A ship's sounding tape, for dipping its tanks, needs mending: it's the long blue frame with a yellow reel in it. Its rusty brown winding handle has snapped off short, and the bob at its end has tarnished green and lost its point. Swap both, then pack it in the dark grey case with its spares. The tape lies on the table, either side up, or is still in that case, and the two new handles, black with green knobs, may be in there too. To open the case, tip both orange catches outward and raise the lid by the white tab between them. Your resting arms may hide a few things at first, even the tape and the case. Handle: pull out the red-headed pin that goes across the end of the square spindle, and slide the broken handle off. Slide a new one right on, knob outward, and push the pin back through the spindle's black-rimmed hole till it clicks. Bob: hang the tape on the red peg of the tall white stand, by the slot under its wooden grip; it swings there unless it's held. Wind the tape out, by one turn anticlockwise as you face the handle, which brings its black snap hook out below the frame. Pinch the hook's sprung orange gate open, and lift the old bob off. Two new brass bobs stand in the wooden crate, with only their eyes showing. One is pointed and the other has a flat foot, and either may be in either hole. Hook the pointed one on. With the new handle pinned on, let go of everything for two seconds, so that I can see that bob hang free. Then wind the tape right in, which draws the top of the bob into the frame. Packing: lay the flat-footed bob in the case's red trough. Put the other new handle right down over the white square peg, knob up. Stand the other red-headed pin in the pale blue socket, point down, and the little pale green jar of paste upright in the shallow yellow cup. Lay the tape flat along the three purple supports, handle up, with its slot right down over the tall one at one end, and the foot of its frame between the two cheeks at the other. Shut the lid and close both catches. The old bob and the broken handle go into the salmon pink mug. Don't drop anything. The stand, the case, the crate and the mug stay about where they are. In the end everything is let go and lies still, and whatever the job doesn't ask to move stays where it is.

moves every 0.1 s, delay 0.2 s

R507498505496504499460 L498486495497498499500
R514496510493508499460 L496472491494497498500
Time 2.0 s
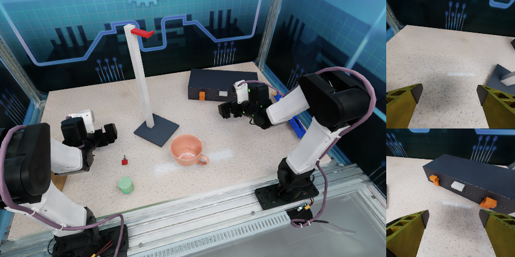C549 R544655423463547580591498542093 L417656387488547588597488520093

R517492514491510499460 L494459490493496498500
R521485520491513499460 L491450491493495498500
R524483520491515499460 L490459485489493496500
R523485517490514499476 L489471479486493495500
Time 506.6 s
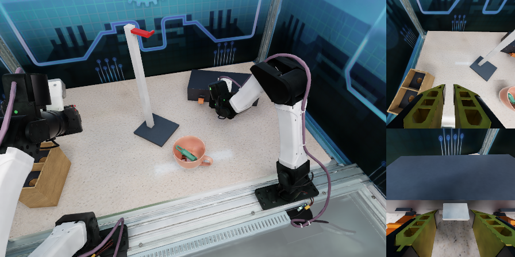C549 R538665443511549587599500488056 L422608355480564574596500526014

R501497501
hold
hold
hold
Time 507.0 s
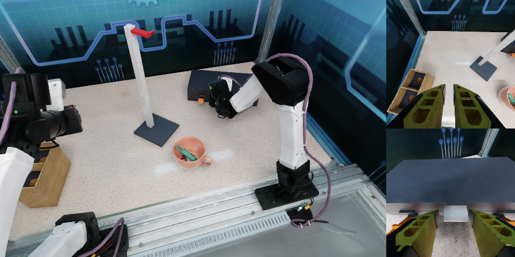C549 R538664443510548587599501488056 L422608355480564574596500526014

R500496496
R500492491
R499489486
R498489482
R499495481498501498500
R498501480496500496500
R499506482496500495500
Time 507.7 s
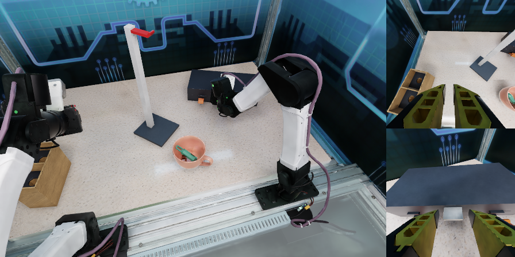C549 R538658441509545589599505487056 L422608355480564574596500526014

R500507484496501495500
R500506484496501495500
R499504485496501496500
R499503485496500496500
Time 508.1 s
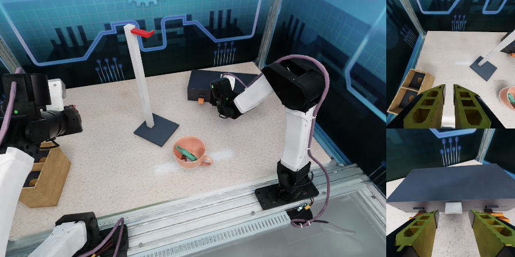C549 R538656438509545589599505487056 L422608355480564574596500526014

R500505487496500496500
R501508489496501495500
R501510491496501495500
R501511492496500495500
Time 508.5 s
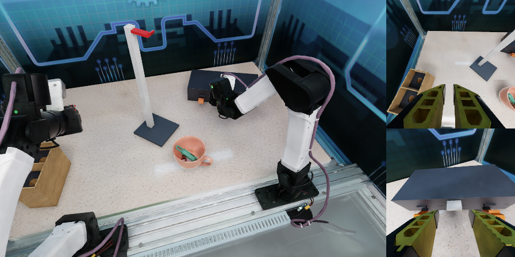C549 R537654436509544589599506487056 L422608355480564574596500526014

R501510493496500495500
R500510493496500495500
R500508494496500496500
R500507496497500497500
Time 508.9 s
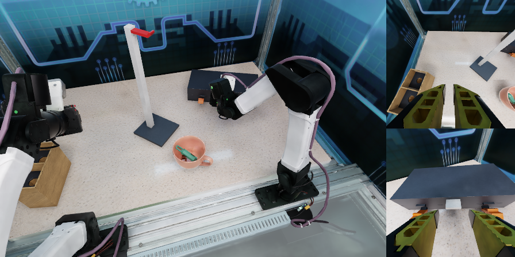C549 R538655435510545589599504487056 L422608355480564574596500526014

R501504498
R501502500
hold
hold
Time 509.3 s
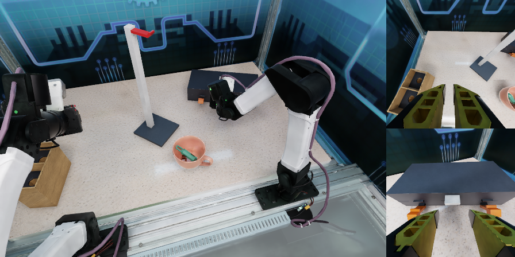C549 R538657433511548587599501487056 L422608355480564574596500526014

hold
R494499491498500500460
R489498482496501501460
R481502482490501502464
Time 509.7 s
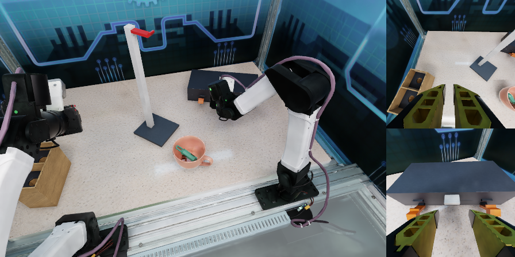C549 R538657433511548587599501487046 L422608355480564574596500526014

R478503489484501503484
R476505498480502504500
R474512498477501504500
R473527491472500503500
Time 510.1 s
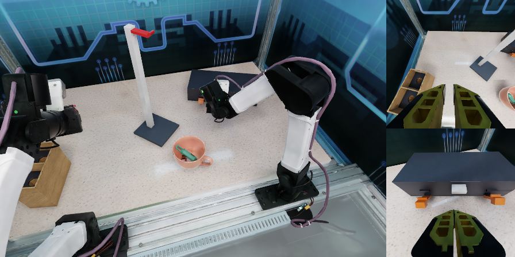C549 R532657429511556582599500487000 L422608355480564574596500526014

R474538484468499501500
R475538483467498501500
R476534483468498502500
R484526484475499501500
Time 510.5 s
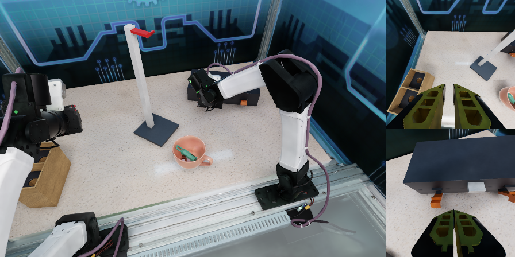C549 R522660431509572569599502485000 L422608355480564574596500526014

R486525484476499501500
R488524485477499501500
R486522489479499501500
R491520493483500501500
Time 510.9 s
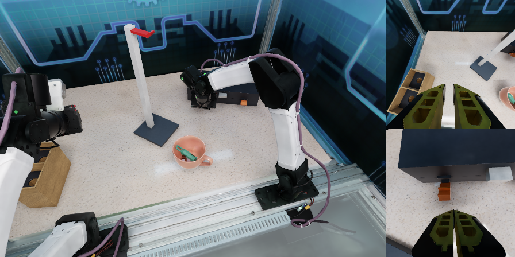C549 R516664429507585553599501485000 L422608355480564574596500526014

R497519495486500500500
R500517497488500500500
R500515500491499500500
R502514503493500500500
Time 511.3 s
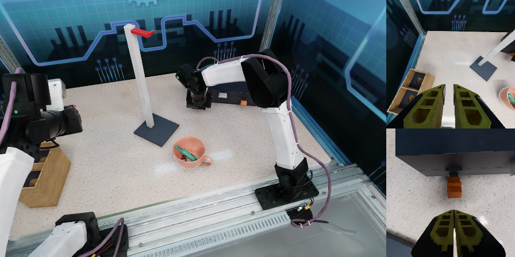C549 R512668428505590543599501486000 L422608355480564574596500526014

R504513506494500500500
R505512507495500499500
R504511505495499499500
R503510503495499499500
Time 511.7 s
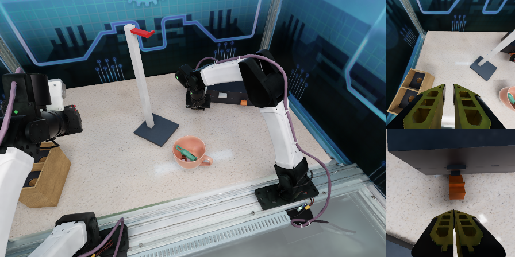C549 R511669429505591541599501486000 L422608355480564574596500526014

R503509501495499499500
R503509501495499499500
R504510500495499499500
R504510500495499499500
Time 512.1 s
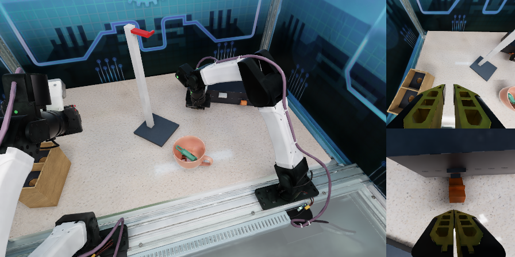C549 R511669430505591541599501485000 L422608355480564574596500526014

R503509500496499499500
R502505499497499500500
hold
hold
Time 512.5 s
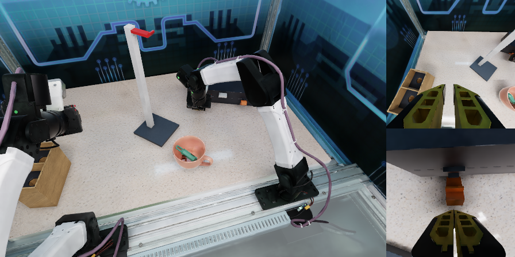C549 R513672430506593537599500485000 L422608355480564574596500526014

hold
hold
hold
hold
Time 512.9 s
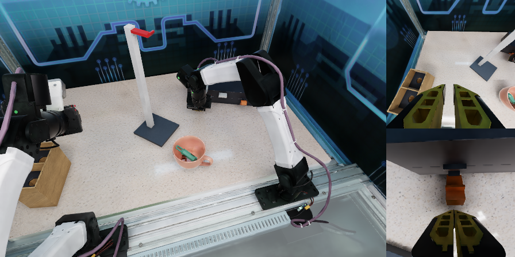C549 R512672430505593536599500486000 L422608355480564574596500526014

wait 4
R501495506
R501492512
R502489516
R503492516
R505498512498499498500
R505500514
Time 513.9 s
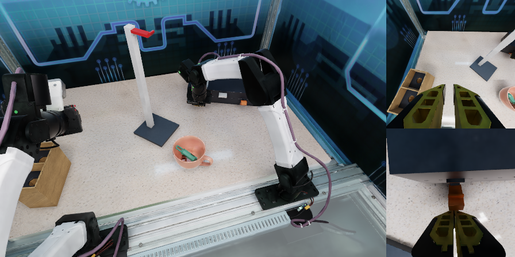C549 R512668434504593538599502485000 L422608355480564574596500526014

R505499517
R506498517
R505501511
R504505504
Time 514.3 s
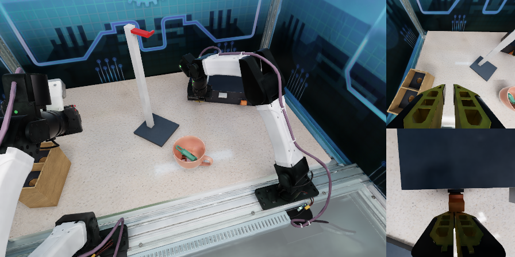C549 R513665438503593537599502486000 L422608355480564574596500526014

R502507501
R502507501
R502506501
R502507501
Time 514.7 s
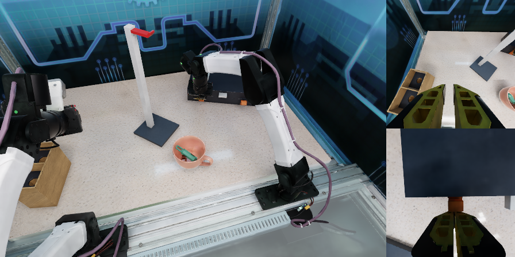C549 R513664440504593537599502486000 L422608355480564574596500526014

R502506501
R501504501
hold
hold
R500498501
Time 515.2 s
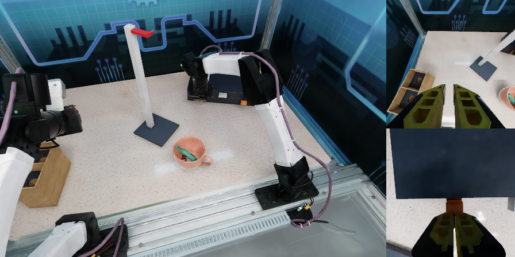C549 R514666440505593535599500486000 L422608355480564574596500526014

R500498501
R500498501
R500498501
R500498501
R500498501
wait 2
R498497494
R496496487
R496495478
R497493471
R503488467
R509481471503501504500
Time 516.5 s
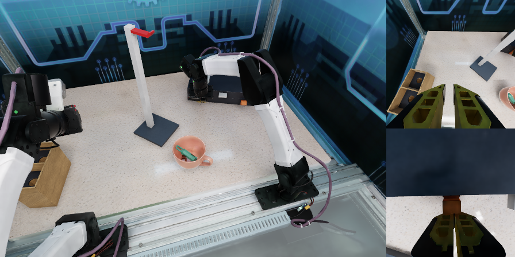C549 R515668437508594534599497486000 L422608355480564574596500526014

R523482479504502505500
R531486487504502506500
R532492491503501505500
R537495495503501505500
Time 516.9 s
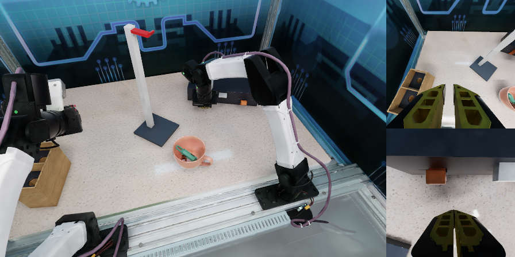C549 R520667428509594534599495487000 L422608355480564574596500526014

R537496495503500505500
R533495492502498506500
R532494492502497506500
R532495492502497507500
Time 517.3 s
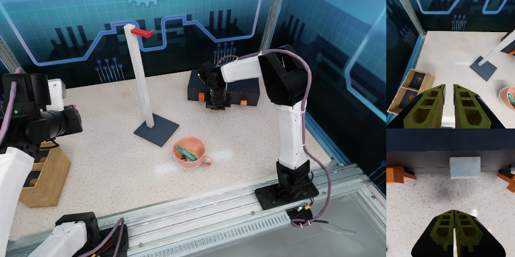C549 R535668425512593534598494484000 L422608355480564574596500526014

R530497491502496507500
R528498491502496506500
R523498493502496506500
R518497494502496507500
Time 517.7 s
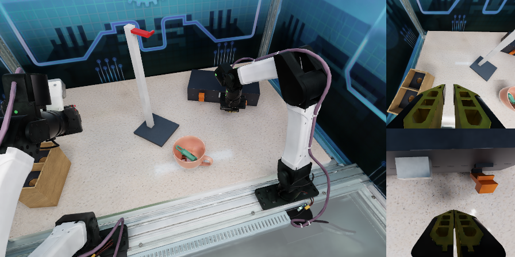C549 R549668423512593534598494483000 L422608355480564574596500526014

R514497495502496507500
R507496495502496507500
R502498498502496506500
R500499500502496506500
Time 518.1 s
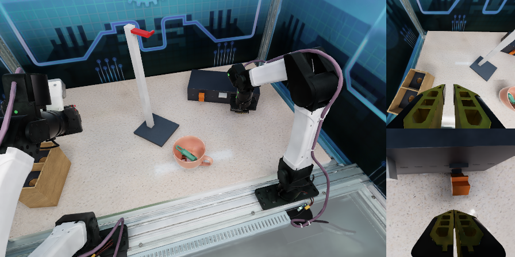C549 R558669422512593534598494483000 L422608355480564574596500526014

R501500501502497506500
R500500500502497506500
R497501500501497506500
R494503501501497506500
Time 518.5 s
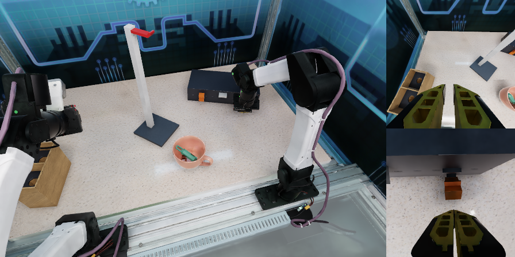C549 R560668424511593535599494484000 L422608355480564574596500526014

R494504503500498506500
R494504504500498506500
R493505503500498506500
R492503503500498506500
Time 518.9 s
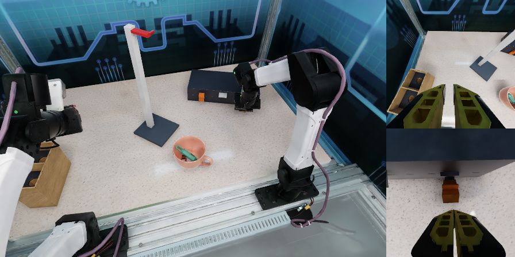C549 R561669424511593536599495485000 L422608355480564574596500526014

R491501503501498506500
R491501503501498506500
R491501503501498506500
R491501503501498506500
R493501502501499505500
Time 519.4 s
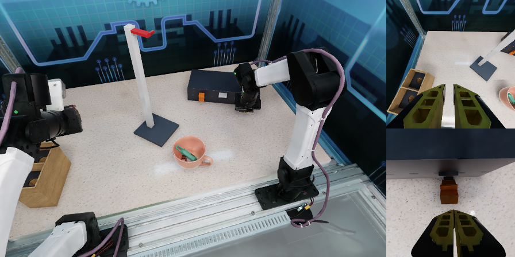C549 R561669425510593536599495485000 L422608355480564574596500526014

R495501501500499503500
R498502499
R499502498
R500502498
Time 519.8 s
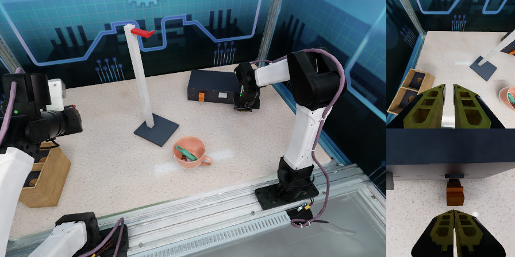C549 R559669426505593537599500486000 L422608355480564574596500526014

R501502498
R501502498
R501501498
R501501498
R501501498
R501501498
R501501498
R501499503
R502498508
R502495513
R502491517
R500489514
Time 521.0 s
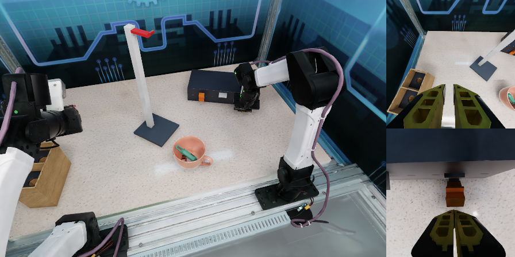C549 R560670426506593536599499486000 L422608355480564574596500526014

R501490510
R501491510
R501491511
R501490512
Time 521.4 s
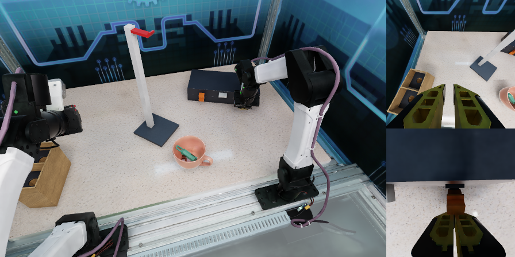C549 R560669429505593536599500486000 L422608355480564574596500526014

R502490512
R502490511
R501491508
R501493505
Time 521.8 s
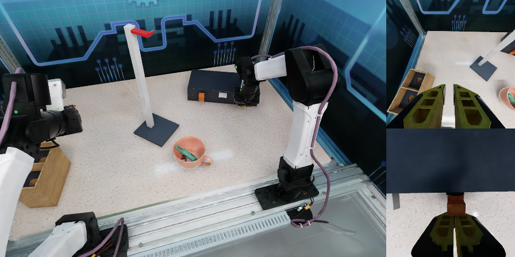C549 R560668432505593536599500486000 L422608355480564574596500526014

R501494503
R500494503
R500494503
R500494503
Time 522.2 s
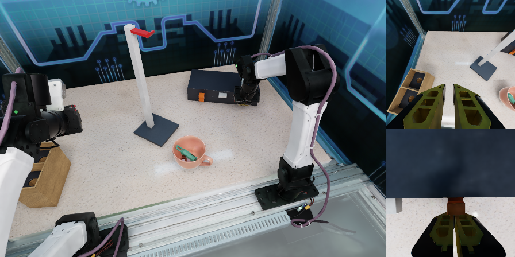C549 R560667433505593537599500486000 L422608355480564574596500526014

R501495502
R501497502
R501498502
R500498502
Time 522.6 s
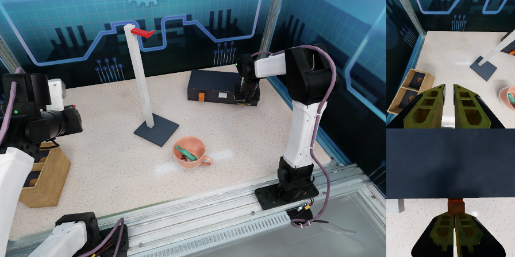C549 R560666434505593536599500486000 L422608355480564574596500526014

R500498502
R500499502
R500499502
R500499502
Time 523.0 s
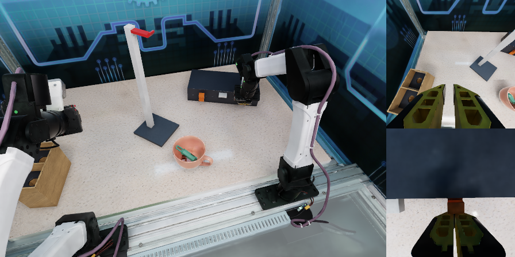C549 R561666434505593535599500487000 L422608355480564574596500526014

R500499502
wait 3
R499498495501500500540 L500500500500500500535
R497497487501500500540 L500500500500500500535
R496494477501500500534 L500500500500500500518
R495492466501500500511
R490479465503499500505
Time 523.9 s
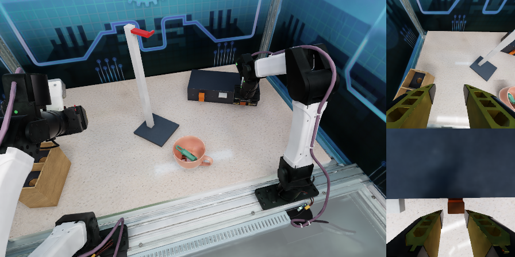C549 R561666433505593535599500487042 L422608355480564574596500526049

R482468469505497500500
R478462476506496500500
R481465477504496499500
R485471478502497498500
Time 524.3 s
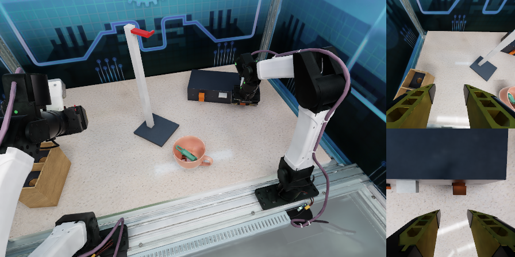C549 R557659428503591541600501490050 L422608355480564574596500526049

R491479482
R492478486502499498500
R493477487502499499500
R492476488503499499500
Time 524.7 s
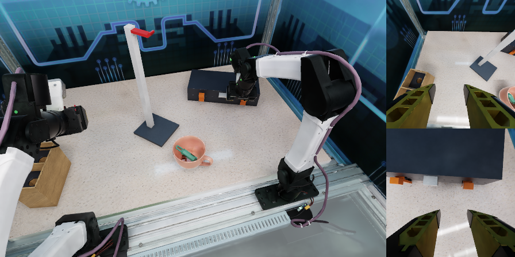C549 R551651425501589545600501496050 L422608355480564574596500526049

R493476489
R494479489502500500500
R496483488502500500500
R496484488
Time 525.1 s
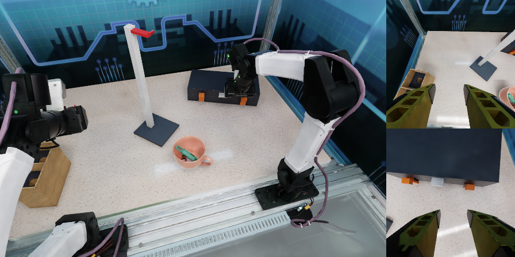C549 R549646424500588547600500499050 L422608355480564574596500526049

R496484488501500499500
R495484489502499500500
R496485489
R498488489
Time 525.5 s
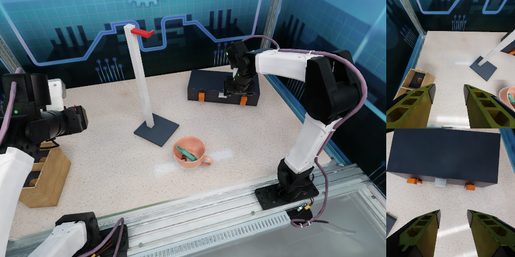C549 R547644424500588548600500500050 L422608355480564574596500526049

R499490490
R500491490
R500491490
R500492492
